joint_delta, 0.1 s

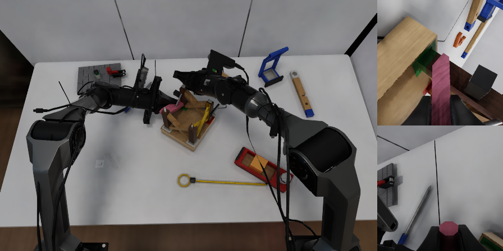R joints 31 120 -89 16 15 30, 486 6 150, 58 46 -67, -2 -81 -58, 13. L joints -6 137 -91 -76 65 10, 450 58 78, 6 -91 -42, 49 -34 80, 13. Camera 1 4 861, 43 1 -90, -3 -100 -2

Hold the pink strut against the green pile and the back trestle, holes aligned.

R498500499512505487519 L501500500500500500520
